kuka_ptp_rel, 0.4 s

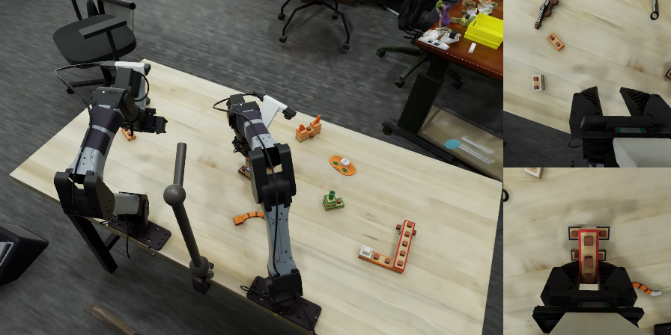R joints 43 120 106 -66 13 53, 356 30 90, 28 -4 -96, -19 -98 -1, 31. L joints 19 56 68 -72 0 0, 219 325 215, 48 17 -86, 34 -94 0, 51. Camera -382 -345 1064, 56 29 -78, 47 -88 0

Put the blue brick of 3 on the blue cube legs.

R: PTP_REL {A1 0.05, A2 0.43, A3 -0.75, A4 1.22, A5 0.01, A6 0.05}
R: GRIP(0.0)
L: GRIP(50.6)
